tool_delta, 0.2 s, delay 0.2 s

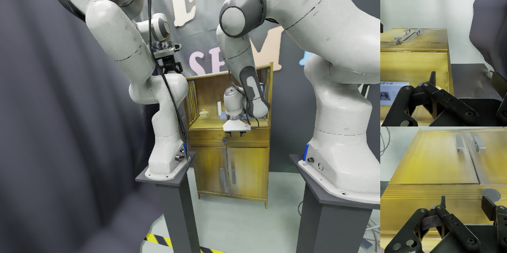R 249 369 835, 16 88 44, -95 1 33, 60. L -107 -23 942, 4 99 14, -95 0 30, 88. Camera 348, -4 30 95, 99 14 0

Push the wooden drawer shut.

done
